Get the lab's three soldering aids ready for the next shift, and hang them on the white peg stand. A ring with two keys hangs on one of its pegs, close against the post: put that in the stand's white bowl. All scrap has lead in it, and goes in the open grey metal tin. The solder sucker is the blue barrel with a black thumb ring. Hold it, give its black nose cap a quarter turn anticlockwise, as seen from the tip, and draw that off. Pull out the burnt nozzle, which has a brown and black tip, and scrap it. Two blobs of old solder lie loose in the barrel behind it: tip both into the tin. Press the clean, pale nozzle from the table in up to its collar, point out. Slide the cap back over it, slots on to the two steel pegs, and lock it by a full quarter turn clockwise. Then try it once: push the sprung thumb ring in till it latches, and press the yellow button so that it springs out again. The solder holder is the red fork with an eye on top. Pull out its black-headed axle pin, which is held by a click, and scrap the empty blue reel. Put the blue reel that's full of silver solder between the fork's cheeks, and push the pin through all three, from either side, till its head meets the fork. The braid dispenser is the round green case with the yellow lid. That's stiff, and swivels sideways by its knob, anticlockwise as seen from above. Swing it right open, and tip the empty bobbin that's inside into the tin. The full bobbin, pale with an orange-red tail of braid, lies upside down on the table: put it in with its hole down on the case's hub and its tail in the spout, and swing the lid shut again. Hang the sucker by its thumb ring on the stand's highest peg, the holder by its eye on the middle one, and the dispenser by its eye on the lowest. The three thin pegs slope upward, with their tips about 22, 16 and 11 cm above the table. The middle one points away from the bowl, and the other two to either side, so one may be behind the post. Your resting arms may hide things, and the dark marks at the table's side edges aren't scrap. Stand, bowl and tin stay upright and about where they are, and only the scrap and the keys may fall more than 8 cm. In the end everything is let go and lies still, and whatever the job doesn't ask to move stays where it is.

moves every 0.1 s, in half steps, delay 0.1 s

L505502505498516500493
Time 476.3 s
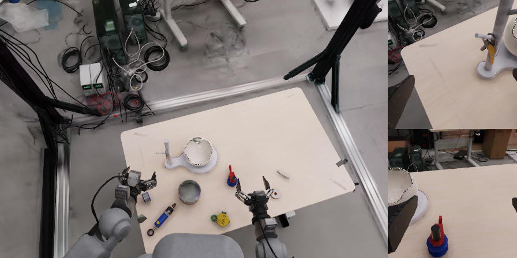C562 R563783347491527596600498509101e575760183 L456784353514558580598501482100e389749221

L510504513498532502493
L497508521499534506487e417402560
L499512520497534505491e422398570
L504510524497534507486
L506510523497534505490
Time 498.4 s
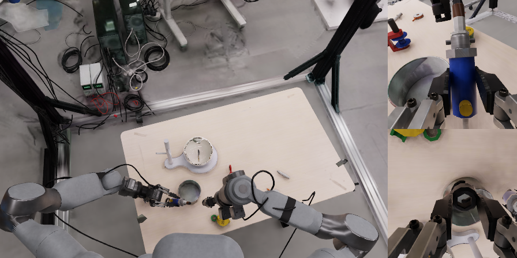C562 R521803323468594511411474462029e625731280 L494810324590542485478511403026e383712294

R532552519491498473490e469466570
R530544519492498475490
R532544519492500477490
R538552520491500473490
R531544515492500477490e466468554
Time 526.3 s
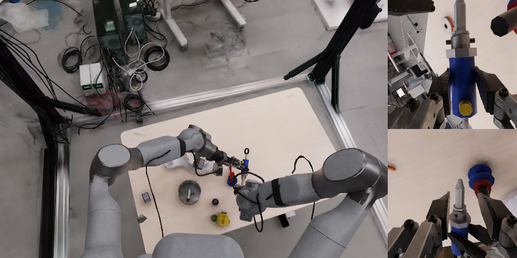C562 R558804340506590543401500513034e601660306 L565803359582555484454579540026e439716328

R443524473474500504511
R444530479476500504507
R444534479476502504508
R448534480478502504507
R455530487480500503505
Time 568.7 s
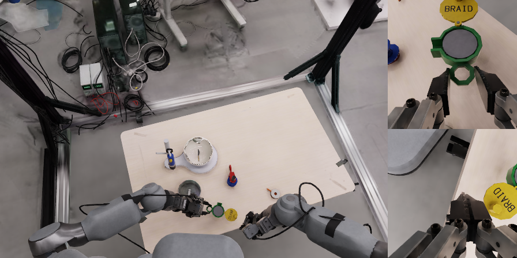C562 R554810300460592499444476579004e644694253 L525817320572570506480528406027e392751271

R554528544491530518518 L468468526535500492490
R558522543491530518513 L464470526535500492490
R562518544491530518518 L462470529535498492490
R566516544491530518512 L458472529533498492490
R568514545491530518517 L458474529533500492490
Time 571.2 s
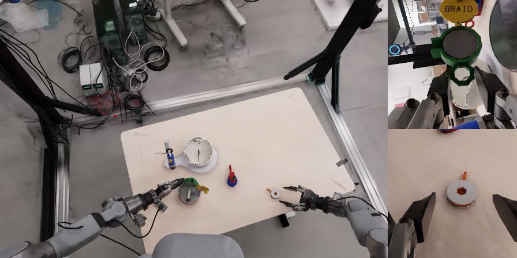C562 R604823338421550535541500591066e638715264 L497800346582518554482598495027e377737255

R504502497 L500496500535502513490
R501504496e501512484 L500498498535500513490
R503504495e503514479 L503498493534500511490
L501500494534500511490
R504504497 L501500494532498511490
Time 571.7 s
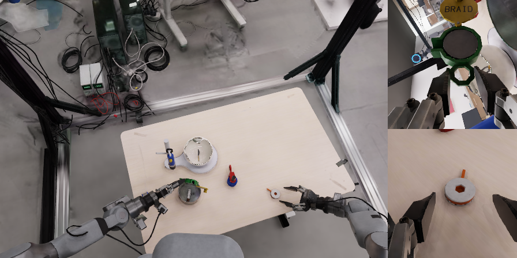C562 R605823338421550535541500591066e638717262 L497798346582509557472592527027e378739255

L501500494532496511490e510520486
L503500491534496509490e514524484
L499502494534494509490
Re501512482 L497504494534494509490
Re501512482 L499504492534494509490
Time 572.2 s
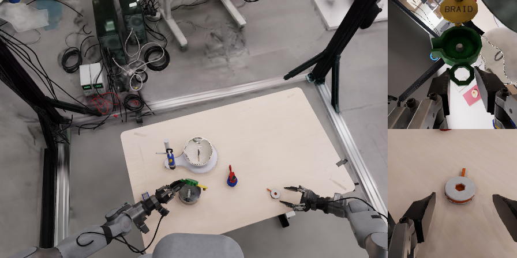C562 R605824338421551535540500592066e638718262 L498797344579495561461573556027e382745251

R500496502 L500506490534492507490
L500506490534490507490e531542468
L501510494519494503490e522530472
L494508503
L493500505
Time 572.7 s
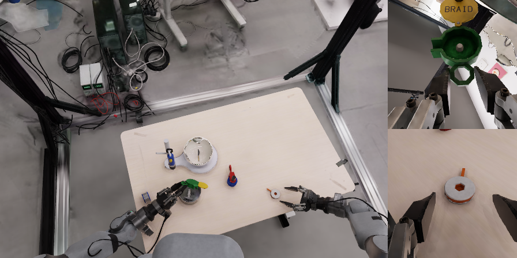C562 R605823338421551536541499591066e639719260 L499798342577485562456559568027e386751248

L496498503
hold
hold
hold
hold
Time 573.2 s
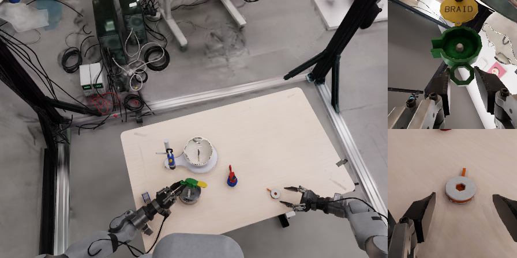C562 R605823338421551535541500591066e639719260 L498798342576485563456558568027e386751247

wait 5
L499490492489496492490
L495482485479494485490
L500480474474494480490
L498482474472492476490e501500447
L497486472470492477490e502500441
L492486475472492476490
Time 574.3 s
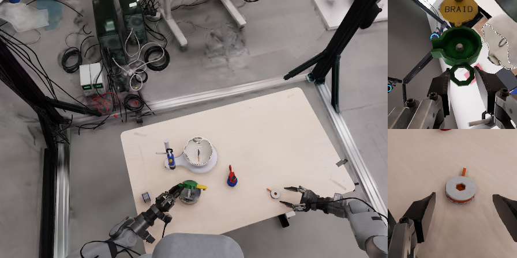C562 R605823338421551535541500591066e639719260 L496795339570488571462577551027e384749241

L490488477472492478490
L490490477470492479490
L492490475470492477490e495484458
L490490475472492478490e495484456
L484494476470490479490
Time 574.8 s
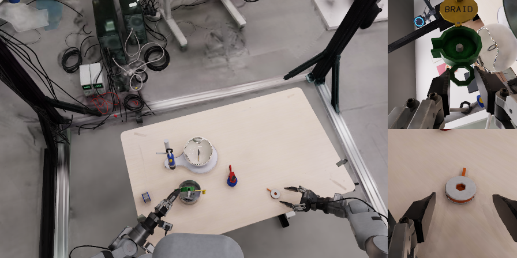C562 R605823338421551535541500591066e639719260 L492793333560496580478595522027e382744231

L484494476470492479490
L484496476470492479490
L484498476470492481490
L484500474470492481490
L482500477470490479490
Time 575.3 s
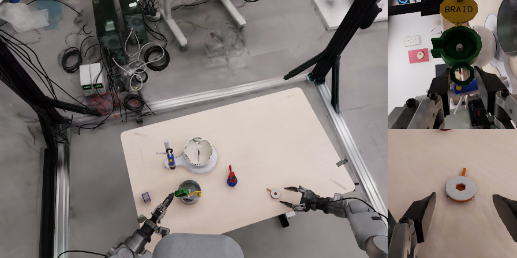C562 R605823338421551535541500591066e639719260 L486794328553507584494600495027e379738226

L480502477470490481490
L480504477470490481490
L482508477470490481490
L482510477472490480490
L482510477472490480490
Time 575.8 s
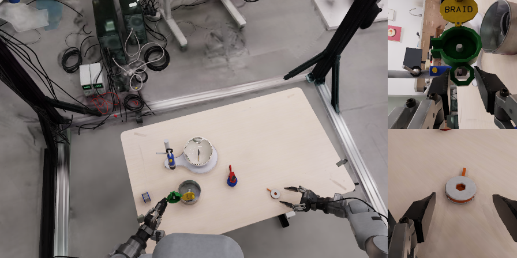C562 R605823338421551535541500591066e639719260 L479797323546522586514594468027e376730223

L484512476470488481490
L488514476472488480490e496478487
L490516475472488480490
L488520476470486481490
L494518475472486480490
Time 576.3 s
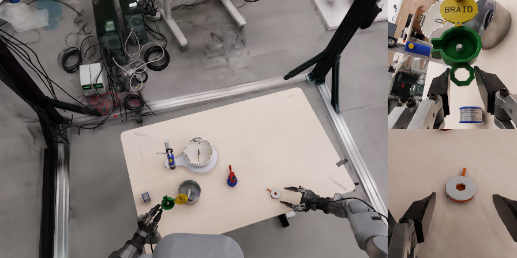C562 R605823338421551535541500591066e639719260 L473803317540540583537576446027e374724221

L499518472472486480490
L501520471472486478490
L506520473474484478490
L506522473474484480490
L512520472474484480490
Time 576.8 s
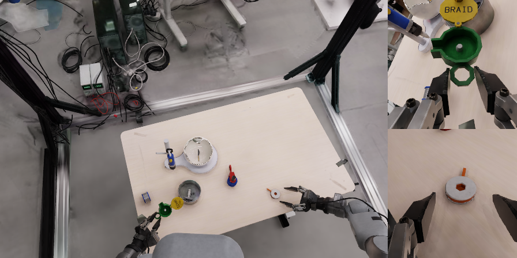C562 R605823338421551535541500591066e639719260 L472810310536552577556554437027e374723218

L514520473474484480490
L517520471474484478490
L520520472474484478490
L524520472474484478490
L524518472476484478490
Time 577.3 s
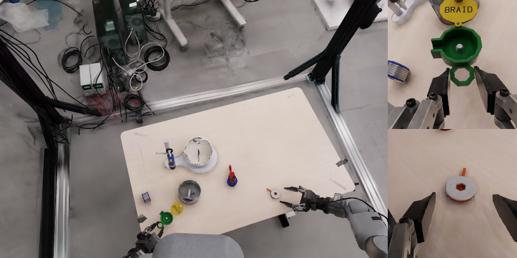C562 R605823338421551535541500591066e639719260 L475817302536564568573526437027e377725213

L525518469476482480490
L529518469474482480490
L525524478481488483490
L516530489492494489490
L506534497
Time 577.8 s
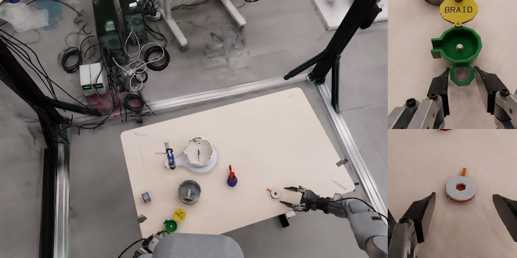C562 R605823338421551535541500591066e639719260 L480823295538571559584501445027e381729207

L504530499
L503514504
L503502504
L502502500500500500520
L502502500500500500520
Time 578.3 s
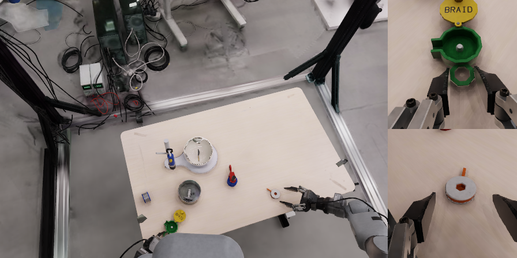C562 R605823338421551535541500591066e639719260 L481828295538571559584500446027e383732206

L502502500500500500517
L502498502500500500506
hold
hold
hold
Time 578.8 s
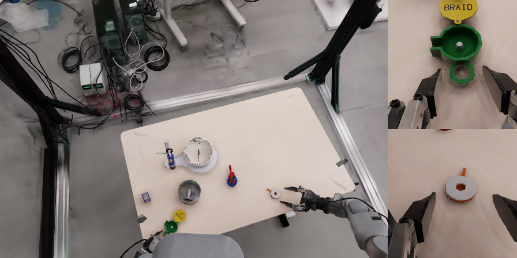C562 R605823338421551535541500591066e639719260 L481828295538571559584500446045e383731206

hold
L494486491
L487474480
L483470472
L483470472
L489482484
L497494492
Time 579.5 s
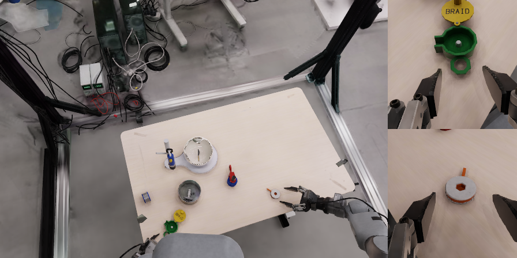C562 R605823338421551535541500591066e639719260 L478822291538571559584500446045e379724207

hold
hold
R485512507500504500500 L510488525489504494500
R469522511500506502500 L520476549476508488500
R470518503 L516468558489506492500
R478514502 L518466558491506493505
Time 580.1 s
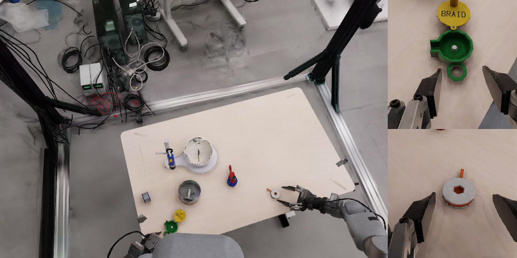C562 R602826339422550538543500590066e638720260 L480820294543575550582489444045e377725212

R485512507e498514490 L525472551478508489505
R485512505e498516488 L519464564489508492500
R491502508500502500460 L518462562489508494505e493528566
R496500503500502500460 L527462554481510493500e495536582
R498498502500500500460 L520462562487510494500
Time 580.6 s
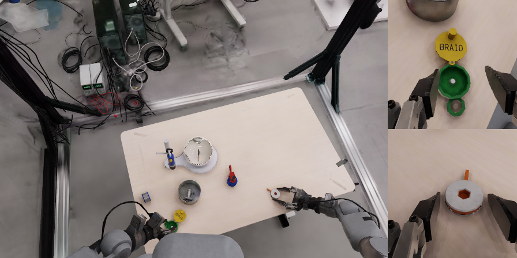C562 R599828340422551537543500590041e638723259 L487812306553579529576471442052e376731228

R500498502500500500460 L526462561487510494505
R500498502500500500460 L529462554483512497500e470452671
R500498502500500500460e500510488 L520466558486512502500
Re500512486 L529464552484514503505
L536462549483516505505
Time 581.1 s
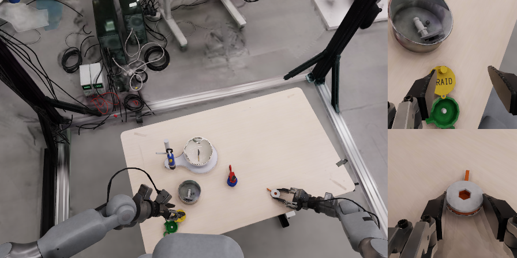C562 R599828340422551537543500590041e638723258 L495803315559580512569458441057e374727258

L531468541485514505500e521412649
L540468536483516509500e543396661
L548470533480518513500e568380667
L531482529490514512500
R498478498 L530494521490514514500
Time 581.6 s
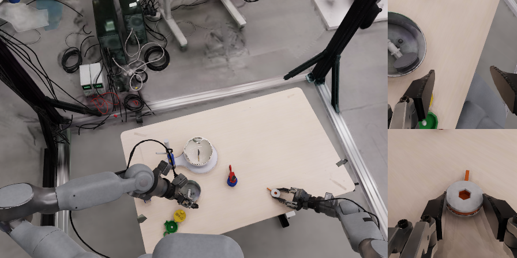C562 R599828340422550537543500590041e638723256 L508794322556583490562451439061e385705297

R496452499502500500490e516474463 L552498493478516514500e608396616
R497458505e511482468 L539494506490514512500
R465472500512498496490 L501502518501504508500
R438478492518496489490 L491504508
R437476488517496491490 L496502503e518456511
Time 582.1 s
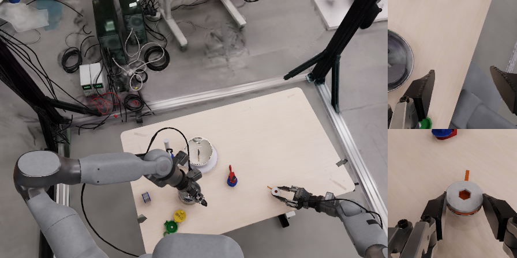C562 R596821341425552540544493590041e641718251 L515794321549584477561449439061e399691313

R431480485519494491490 L499502504e525444514
R426482484524494488490 L493502507
R437482484519494493490 L497500505
R436484482521494490490 Le526452510
R435484484530494483490 Le535440515
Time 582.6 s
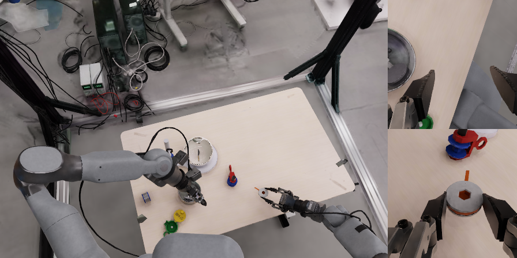C562 R582816338429552548538471588041e643710245 L515794321549584477561448440061e402685314

R423480478530492483490 L494502503
R426480480530492483490
R436482482530492483490e501498482 Le530452509
R442484479530492485490e500502486 Le538444510
R448484482532494485490 L494500503
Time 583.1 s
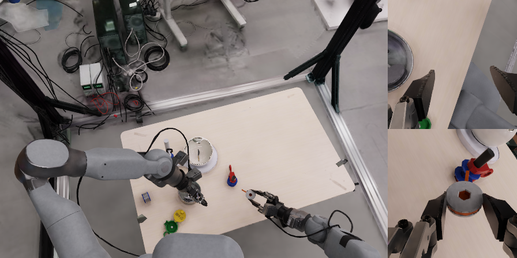C562 R565812335435548560524438575041e644707240 L515794321549584477561449439061e407676316

R453488483532494483490
R454488481530492483490 Le530460507
R455488483530492483490 Le538454508
R459490484532494483490 L494500503
R461490484530494483490
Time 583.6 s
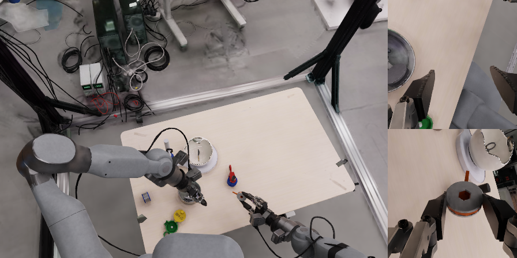C562 R555809332440539570506415553041e643709240 L515794321548585477561449439061e412670317

R463492482530494483490
R463490486532492483490 Le533464505
R465494484530492483490 Le537462506
R467492487532494483490 L496502503
R467492485532494483490
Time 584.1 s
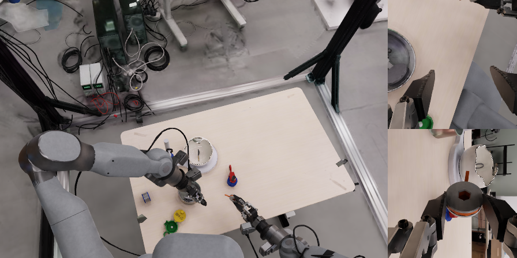C562 R548807329441529575489405529041e643714240 L515794321548585477561449439061e416666318

R465494485530494483490
R467494487530494483490 Le529474503
R467494487532492483490 Le531470503
R467496487532492483490 L496500503
R466496489532494483490e486540490
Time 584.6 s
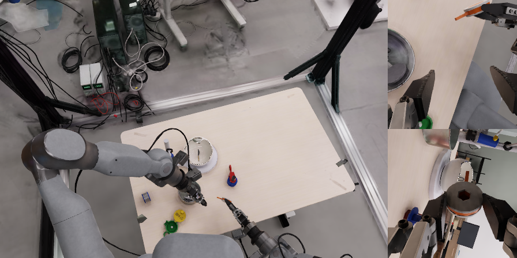C562 R538804326440515579470405495041e640723241 L515794321548584477561449439061e419663318

R464494488532494483490e484542486
R466494491532496483490 Le522480500
R462494492531496481490 Le525480502
R458494491531494481490
R456494491530494485490e477546471
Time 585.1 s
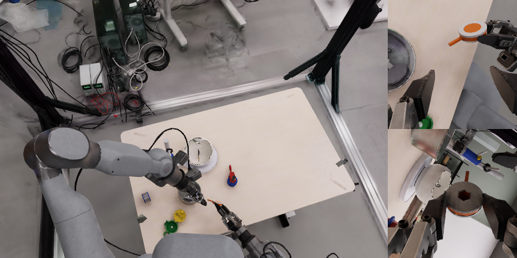C562 R529801323437503578457416468041e636732240 L515794321548584477561449439061e421661318

R463496494524496488490e474546454
R475498498518498489490
R484498501515500491490 Le520484501
R484496501513500494490e483524470 Le520484501
R486500498509500494490
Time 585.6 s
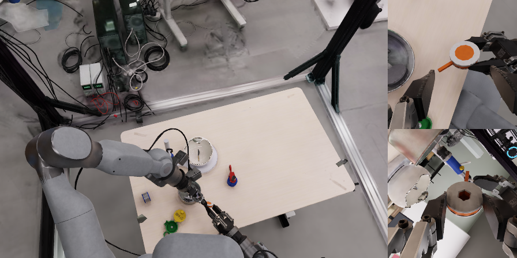C562 R519799321433494574450430449041e631741233 L515794321549584477561449439061e423660318

R490500500507500495490
R488498500507498495490
R488498500508498497490e482520464
R488498500510500496490e476524455
R498502502506502497490
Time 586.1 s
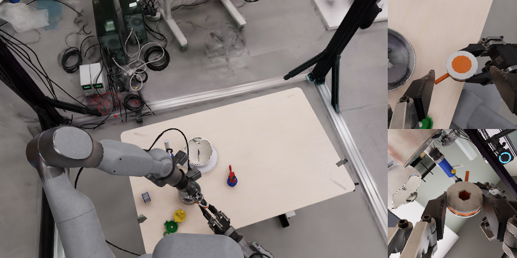C562 R516799320432492573448435444041e628745229 L515794321549584477561449440061e424659318

R502504502 Le512492500
Re494504487 Le512492500
Re494504487
hold
hold
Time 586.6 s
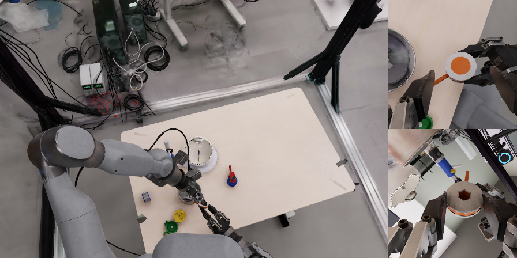C562 R516799320432491573448436443041e626747225 L515794321549584477561449439061e425658318

hold
hold
hold
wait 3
L507516495500498500500
L514532489500494500500
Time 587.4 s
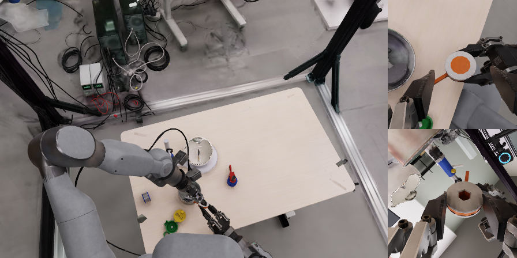C562 R516799320432491573447436443041e626747224 L515794321549584478561449440061e425658319

Re487508472 L514534484
Re481512461 L512524486
R505500503 L507512495498502500460
L502504500500500500460e490514504
L500502502500500500460e488510500
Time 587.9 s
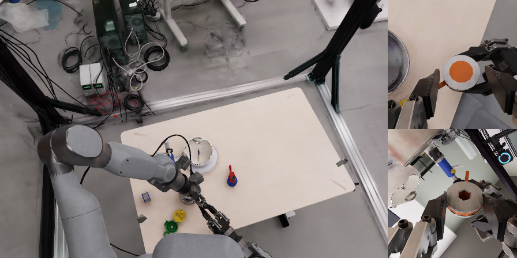C562 R516799320432491573448436443041e624748221 L518800319549584478562449441046e428662321

L502500500500500500460
L500502500500500500460
L500502500500500500460
R500500500500500500521
R500500500500500500521
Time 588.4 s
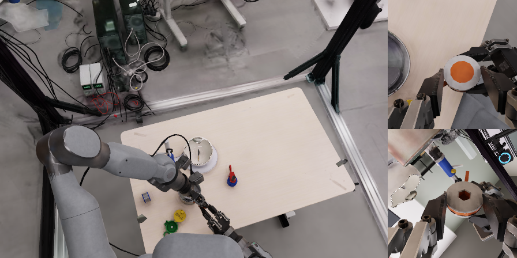C562 R516799321432491573447436443042e624748220 L518800319549584478562449441041e427663321

R498500500500500500519
R498500498500500500506
hold
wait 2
R514502486
R527504469
